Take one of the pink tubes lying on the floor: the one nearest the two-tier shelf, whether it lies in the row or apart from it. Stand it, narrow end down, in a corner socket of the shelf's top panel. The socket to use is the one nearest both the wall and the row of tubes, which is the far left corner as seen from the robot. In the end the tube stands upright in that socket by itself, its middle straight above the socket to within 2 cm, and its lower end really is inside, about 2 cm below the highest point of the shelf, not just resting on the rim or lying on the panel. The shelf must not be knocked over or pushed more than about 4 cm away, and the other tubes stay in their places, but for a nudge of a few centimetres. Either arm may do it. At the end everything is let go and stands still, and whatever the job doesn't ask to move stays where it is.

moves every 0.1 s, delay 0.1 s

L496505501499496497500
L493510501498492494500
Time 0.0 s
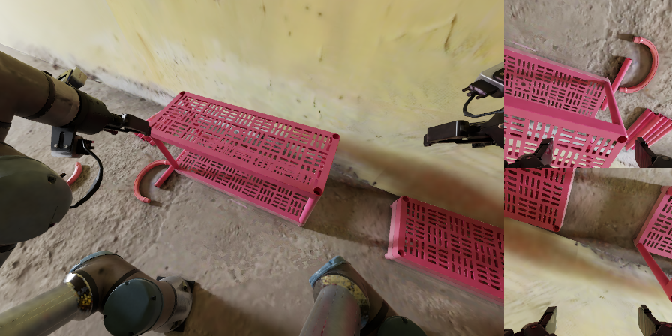C558 R602590316506587549401500513087 L419593338505588547401499513087

L485521502497484489500
L480530503495478484500
L473541505494470478500
L469548506493464474500
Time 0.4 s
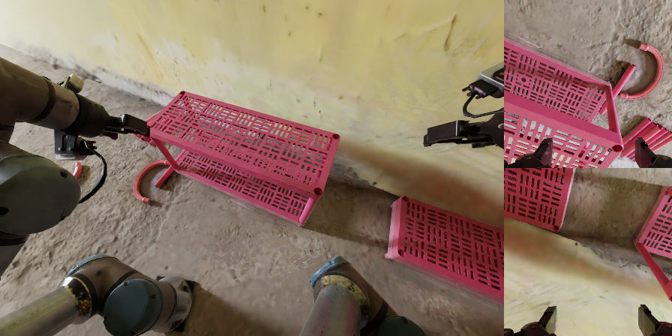C558 R602590316506587549401500513087 L417598338507589546400507501087

L466553507492460471500
L465556507491457469500
L466557508491456468492
L466558508491455468492
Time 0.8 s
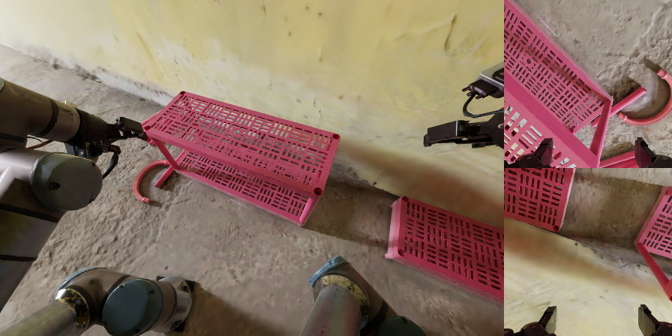C558 R602590316506587549401500513087 L408611340515589543412531465087

L468557508491455468486
L469557508491455468486
L471556508491455467486
L473556509491455467489
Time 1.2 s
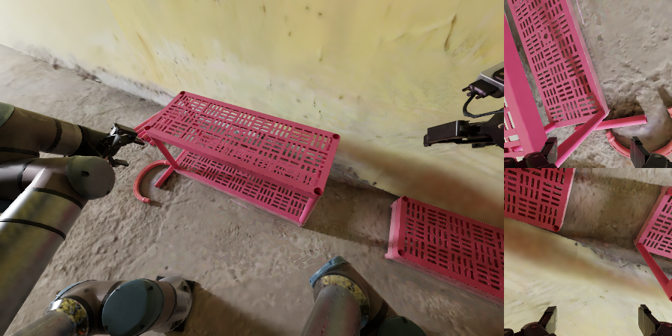C558 R602590316506587549401500513087 L401623342521588542438546437077

L475556509491455467487
L477555510491455467489
L478554510491455467488
L480554510491455467489
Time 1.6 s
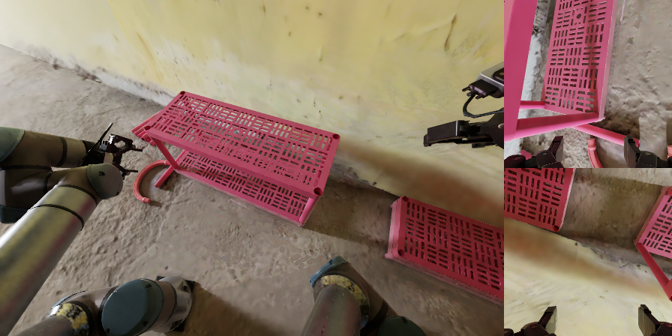C558 R602590316506587549401500513087 L395638345529584546485551416063

L481553510491455467488
L483553510491455467489
L485552511490455467487
L486552511490455467489
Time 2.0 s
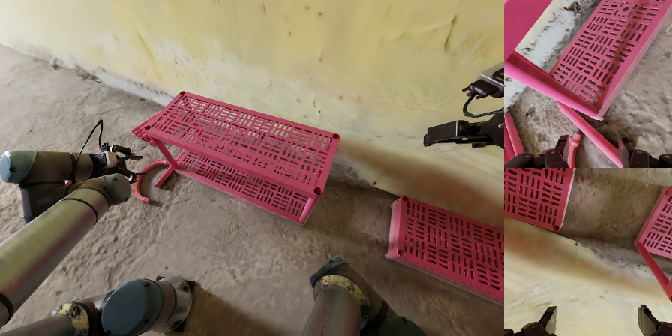C558 R602590316506587549401500513087 L390651348533579552531542415053

L488552511490456467492
L490551512491456467494
L492548511492458469500
L494544510492461471500
